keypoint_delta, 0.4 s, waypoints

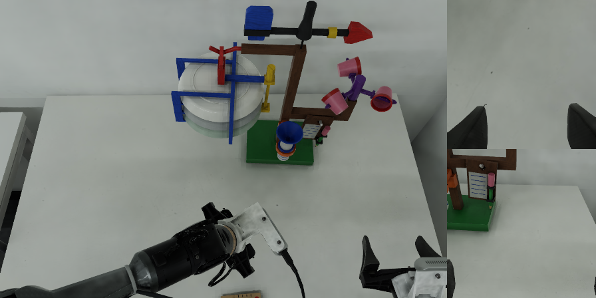R 300 700 204, 2 34 94, 100 -2 -1, 87. L 23 763 240, 23 91 35, 52 19 -83, 48. Camera 912, 0 87 50, 100 0 0

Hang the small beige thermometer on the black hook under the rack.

R500500500495500500504500500 L511537478498503454520513476
